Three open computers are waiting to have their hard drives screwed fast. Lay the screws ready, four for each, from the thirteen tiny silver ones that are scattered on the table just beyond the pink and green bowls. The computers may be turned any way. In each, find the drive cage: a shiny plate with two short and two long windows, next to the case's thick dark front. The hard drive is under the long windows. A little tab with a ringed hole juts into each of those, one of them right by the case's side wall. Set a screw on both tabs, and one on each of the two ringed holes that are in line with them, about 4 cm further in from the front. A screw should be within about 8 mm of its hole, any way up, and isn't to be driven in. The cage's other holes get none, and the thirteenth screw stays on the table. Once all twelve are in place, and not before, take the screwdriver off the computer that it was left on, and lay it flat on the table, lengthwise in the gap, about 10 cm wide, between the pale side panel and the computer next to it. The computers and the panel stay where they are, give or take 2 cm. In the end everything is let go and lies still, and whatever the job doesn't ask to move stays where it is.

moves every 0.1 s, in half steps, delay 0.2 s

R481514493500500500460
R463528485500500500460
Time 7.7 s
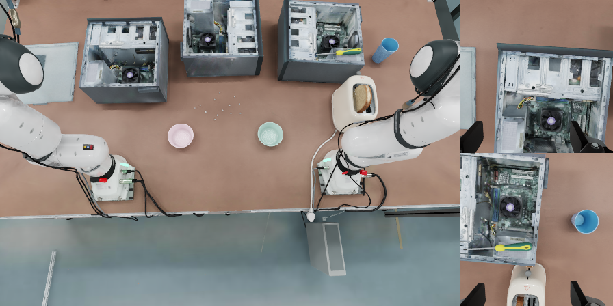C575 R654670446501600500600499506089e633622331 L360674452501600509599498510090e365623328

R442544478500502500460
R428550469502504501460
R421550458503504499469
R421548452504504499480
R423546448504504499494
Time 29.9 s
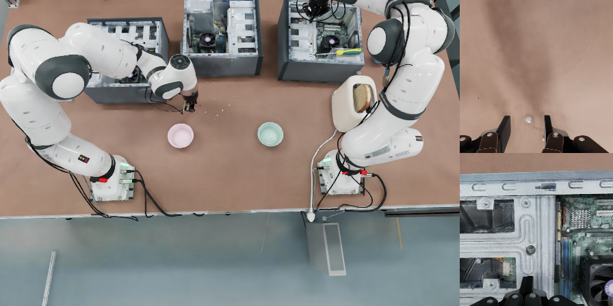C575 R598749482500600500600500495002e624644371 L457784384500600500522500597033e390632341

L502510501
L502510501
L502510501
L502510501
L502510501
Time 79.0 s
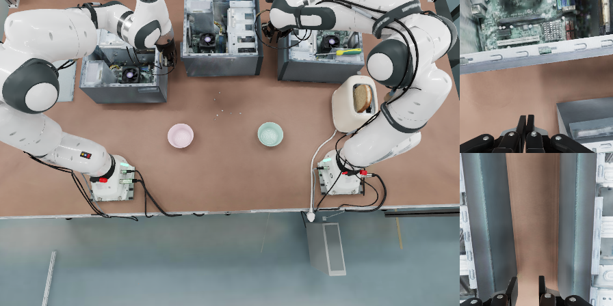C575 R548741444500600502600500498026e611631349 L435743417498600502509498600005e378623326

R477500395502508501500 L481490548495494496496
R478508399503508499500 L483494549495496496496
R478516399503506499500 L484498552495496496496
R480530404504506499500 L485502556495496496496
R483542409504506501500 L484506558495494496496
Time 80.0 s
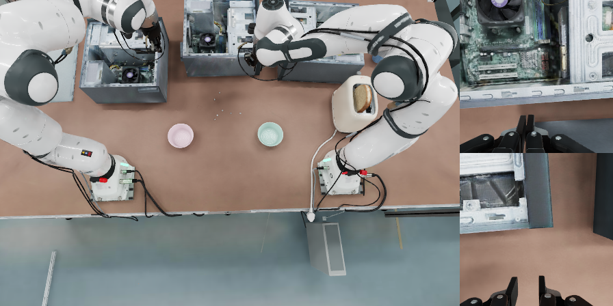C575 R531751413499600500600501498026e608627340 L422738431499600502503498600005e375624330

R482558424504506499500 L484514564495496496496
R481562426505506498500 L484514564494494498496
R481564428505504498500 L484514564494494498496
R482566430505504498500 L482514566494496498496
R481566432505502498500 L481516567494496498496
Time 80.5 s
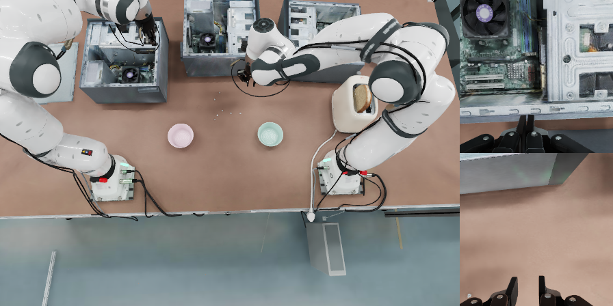C575 R524760398499600499600501496026e604628340 L415737439499600502500498600005e374626334

R483564433505502498500 L478522569494496498496
R481564432505502498500 L479528567496496499496
R482564437505502498500 L486542559
R486562442505502498500 L494552549
R494552456505502498500 L501552540
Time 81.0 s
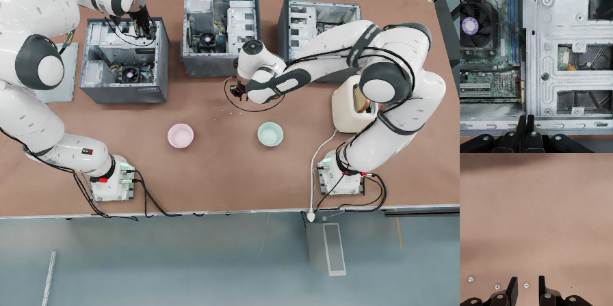C575 R517770387499600498600501496026e599631342 L410737446500600502497498600005e374628339

R503550472505502498500 L507552536
R511546487505502498500 L508546532
R515542494507502498500 L509542530
R515538499507502498500 L507538530
R515534501507502498500 L507536530
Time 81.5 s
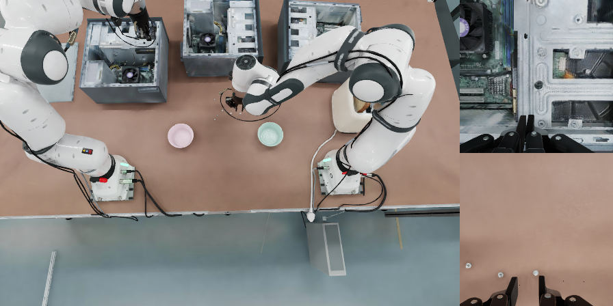C575 R513779378499600497600500496026e594635344 L408743448500600500497500600005e374630343

R513530500507502498500 L505536527
R513524500507502498500 L505534527
R514516503507502498500 L505530527
R513510505507502498500 L506526525
R513506506507502498500 L504524525
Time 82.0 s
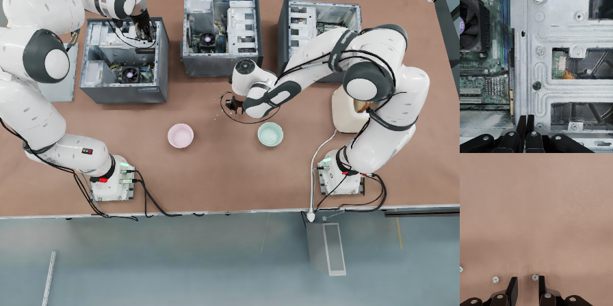C575 R513784377500600497600500496026e592637346 L409746449500600500497500600005e374631344

R513506506507502498500 L504522525
R514510507507502498500 L508526526
R514514503506502500500 L510528525
R511516499 L514526520
R512518496 L514520515
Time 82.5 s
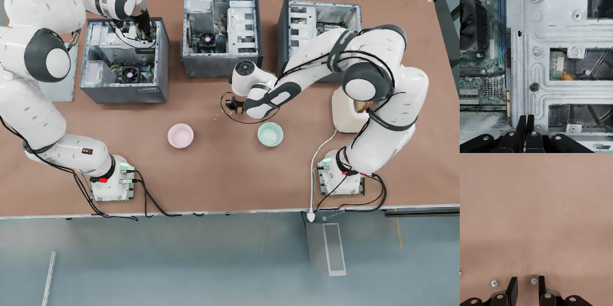C575 R513784379500600499600500495026e591637346 L409748450500600500497500600005e374631345

R512514496 L513512513
R512510496 L509506510
R512504496 L507504511
R512502496 L505504510
R511500498 L506504508
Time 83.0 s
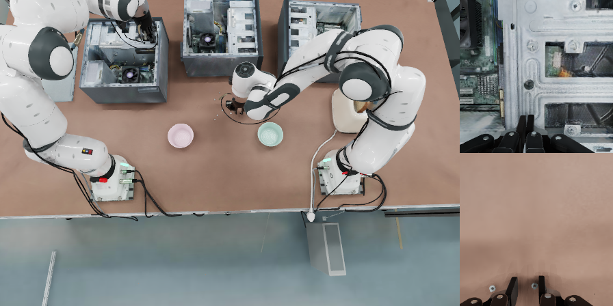C575 R513787379500600499600500495026e590638346 L410750451501600500497500600005e375633348

R512500496 L504504508
R511500498 L504504506
R509498499 L501504503
R507496498
R507496498
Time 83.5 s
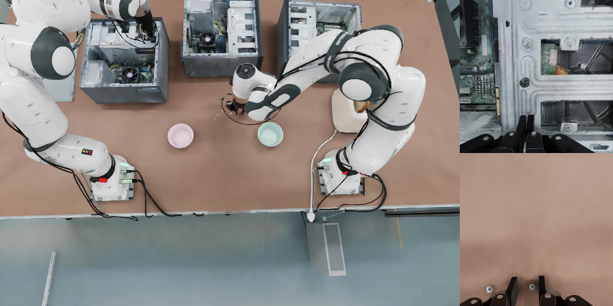C575 R513787378499600500600501495026e590638346 L411750452500600500498500600005e376633348

R507496498
R507496498
R507496498
R503496499
hold
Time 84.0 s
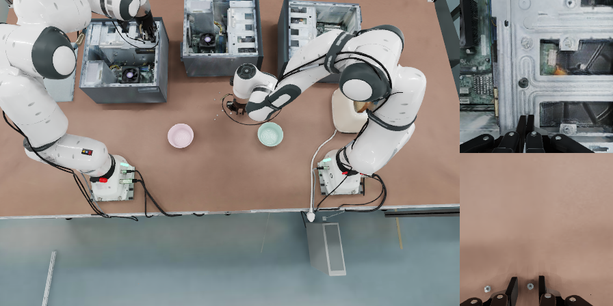C575 R514787378500600500600500495026e591638346 L410750452500600500497500600005e376633349

R497496501
R497496501
R497496503
R497496501
hold
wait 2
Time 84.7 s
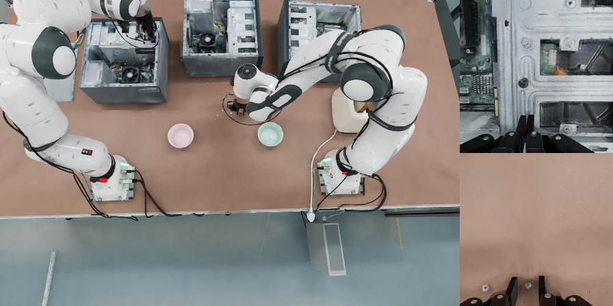C575 R514787378500600501600500495026e591637346 L410750452500600500497500600005e376633349

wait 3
R500502500499500497474 L501498498500498500522
R500502500499500497474 L501498498500498500522
R497500501498500499475 L501498498500500500522
R495500502500500500491 L501498498500500500510
R495502502
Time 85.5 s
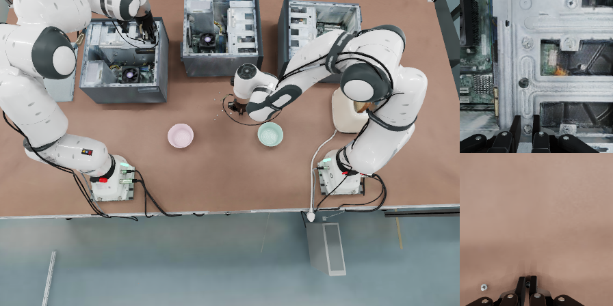C575 R515786378500600500600500495002e591637346 L410750452500600500497500600027e376633349

R496504501
R496504501
R496504501
R496504501
R496504501
R497504501
R498504499
R498506499
R498506499
R498504499
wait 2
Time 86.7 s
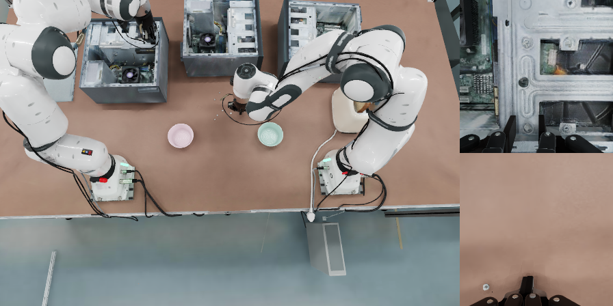C575 R514786378501600500600499495002e591637345 L411750452500600500497500600027e376633348

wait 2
R504474506 L499476497
R508448513 L501452498
R523432531 L512440489
R537418545 L522438484501502498500
R552412552 L535446478
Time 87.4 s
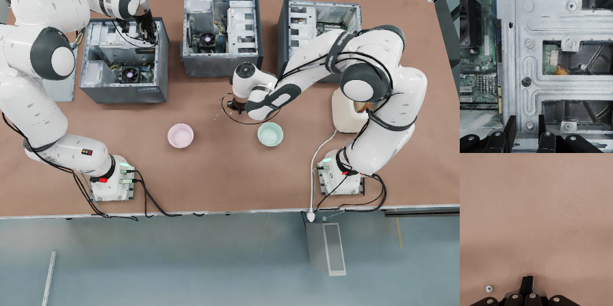C575 R514784380501600501600499494002e592636345 L410746451499600500497500600027e376632347

R545428535 L529466483
R548434533 L532486479499504497500
R548436532 L536500474
R555434538 L542506470499504497500
R546444526 L534506476
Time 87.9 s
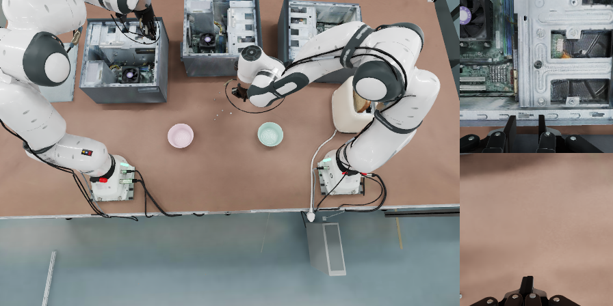C575 R520773392501600502600499494002e598632343 L416739448499600500499500600027e376630342

R547440529 L534504474499504497500
R548436532 L536502474
R552430539 L540502471501504496500
R543442530 L533500478
R543440534 L536500476
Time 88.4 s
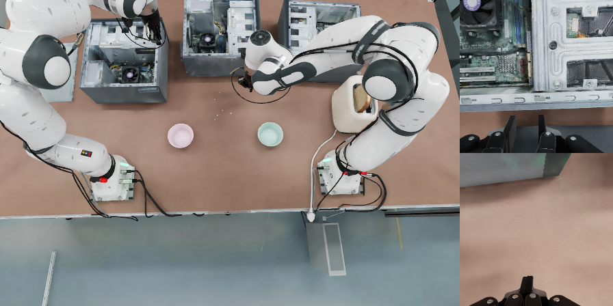C575 R528765401502600502600499494002e604629341 L422740442499600499501501600027e377629340

R544438537 L538500477503502497500
R548432546 L543502473503504497500
R541442535 L536502481
R540440537 L536502481
R542440538497498503498 L536502481503504497500
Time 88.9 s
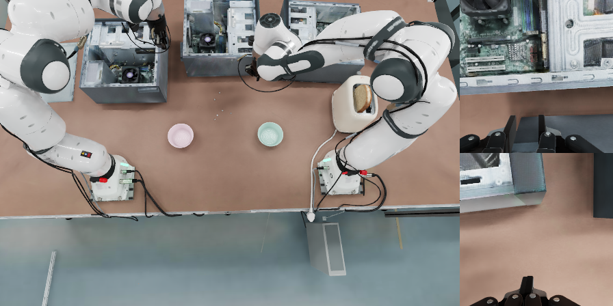C575 R534757410502600502600498494002e608627340 L428740437499600499504501600027e378628338

R546434544496498505498 L540502476
R538444532496498505498 L534502482
R541444535496498505498 L540502476503504497500
R541444540496496505498 L548502470503504497500
R533452528496496505498 L542502476503504497500
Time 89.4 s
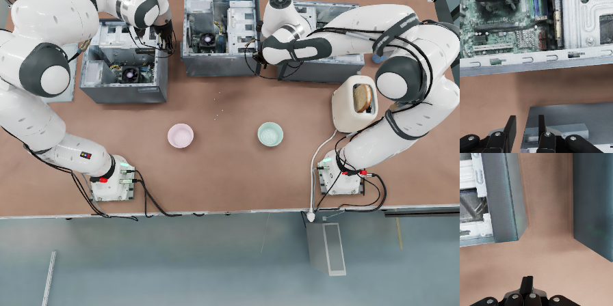C575 R542748420502600502600498494002e611626339 L435740431499600499506501600027e380627336

R538458536496498505498 L551502469503504497500
R543466542496498505498 L554502466503506497500
R549472553496498505498 L562502460503506497500
R552478563496496505498 L568504456503508497500
R551484566494496504498 L568510456503508497500
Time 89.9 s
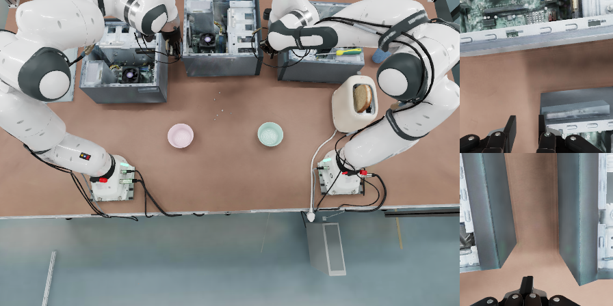C575 R550742430503600502600498494002e613626340 L445741424499600499509502600027e382627334

R548490569494496504498 L566518457503506497500
R543496572494496506498 L559534463503506497500
R542498574495496507498 L555548468503506497500
R542496576495496507498 L552562473503506497500
R542496576496498505498 L553570476
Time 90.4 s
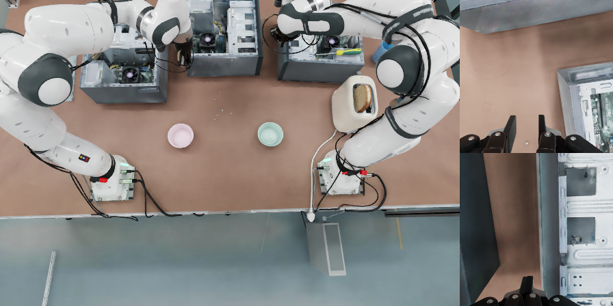C575 R561740443503600502600497494002e614628345 L456744413499600499514501599027e384627333

R542494576494498504498 L556578479501504496500
R542492576494496504498 L560582480499504496500
R543492578496496505498 L562582481499506497500
R543494578496496505498 L563582482
R545494579496496505498 L563582482499504496500
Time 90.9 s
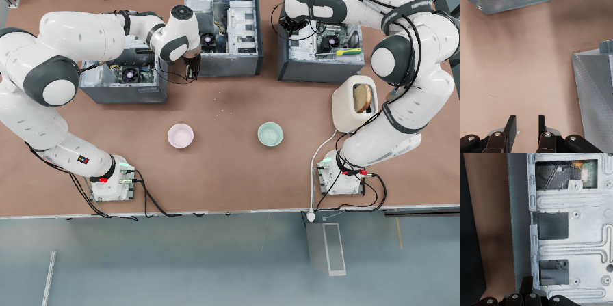C575 R571739458503600502600497493002e615632353 L463755406499600500517500599027e388629335

R545494579496496505498 L565580482499504496500
R544494581495494507498 L563580482499504496500
R544494581497494508498 L563580482501504496500
R540502580497496508498 L562582486501504496500
R535508571497496508498 L556578490
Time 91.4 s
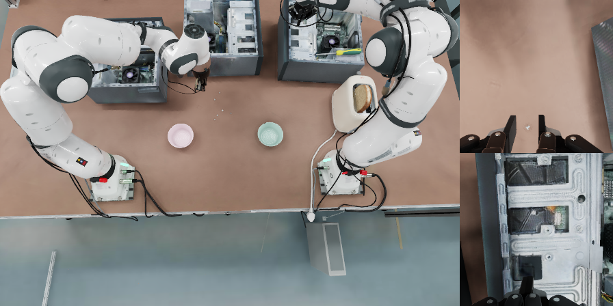C575 R582739472503600501600497493002e616637361 L472767399499600500520500598027e394633340

R522510554497496508498 L547566499499502497500
R507520536497496508498 L537560511
R497526520497496508498 L530554519
R492528510497494508498 L524552521
R493524508498494506498 L523548519
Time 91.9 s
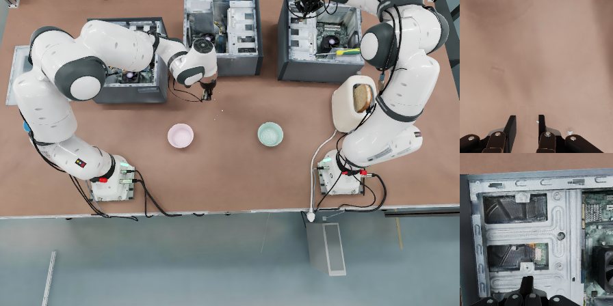C575 R588742481503600501600497493002e617643368 L477777394499600499522501597027e399638343

R492518510500496506498 L523544519
R494516513502496507498 L523540519
R494510513502496507498 L521534518
R494504511502496507498 L521530520
R495498509502496507498 L519524519
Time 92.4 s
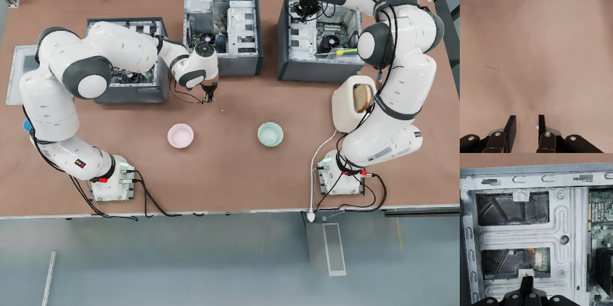C575 R588747481503600499600497493002e617645370 L478781394499600499522501597027e401640345

R495496509502496507498 L519522519
R495494509502496507498 L519520519
R495498509502496507498 L519524519
R495504507502496507498 L516528516
R496510505 L511528510
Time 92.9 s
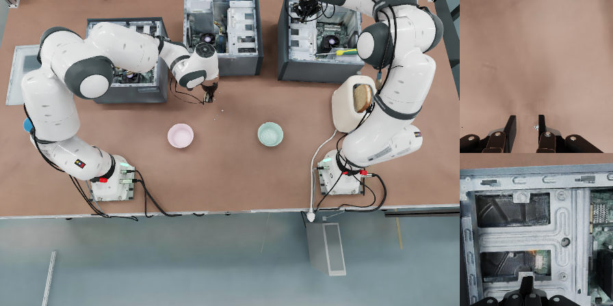C575 R588747482503600500600497494002e617645371 L479782395499600500522500598027e402641346

R495514502 L508524507
R496512501 L506516506
R494508498 L506510506
R496502499 L506506506
R496500499 L504504506
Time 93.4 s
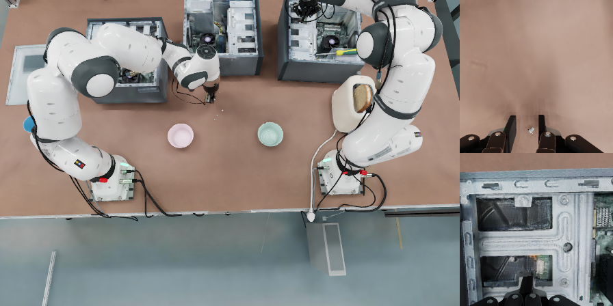C575 R588749482502600500600498495002e617646371 L480786396500600500522501598027e403643348

R496500499 L504504506
R496500499 L504504506
L503504503
L503504503
hold
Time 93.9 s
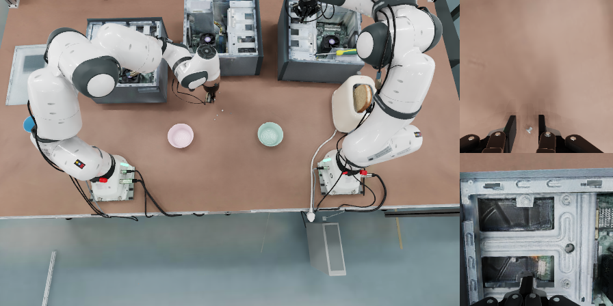C575 R587749483501600500600499495002e617646371 L480786397500600500522500598027e403643348

hold
R499500496
R499500496
R499500496
R499500496
R499500496
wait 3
R499498497
R499496497
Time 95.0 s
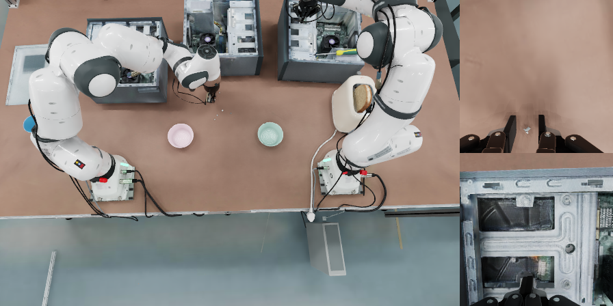C575 R587749482500600500600500495002e617646371 L480786397500600500522500598027e404644348

R499496497
R499496497
hold
hold
hold
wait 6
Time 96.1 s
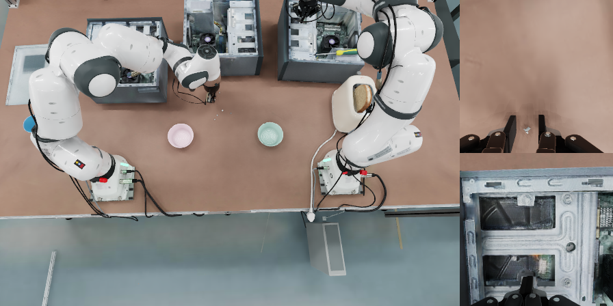C575 R587749482500600500600500495002e617645371 L480786397500600500522500598027e404644348

R500500500500500500524 L499498497500502500474
R500500500500500500524 L499498497500502500474
R500500500500500500523 L499498497500502500474
R500500500500500500511 L499498497500502500490
L499498497500500500495
L499498497500500500495
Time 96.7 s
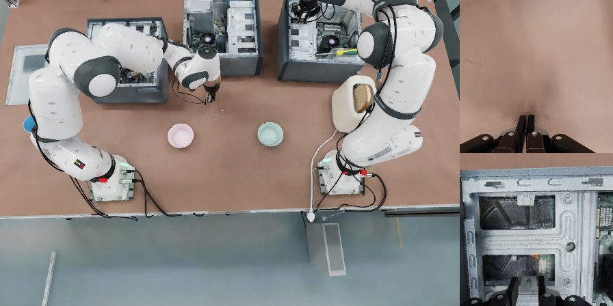C575 R587749482500600500600500495026e617645371 L480786397500600500522500598006e404644348

R500472500 L498482499500500500495
R498442499 L496468501
R480432478 L487440508
R463430460 L478416516
R464452462 L475426510
R458478450 L466422514496498499495
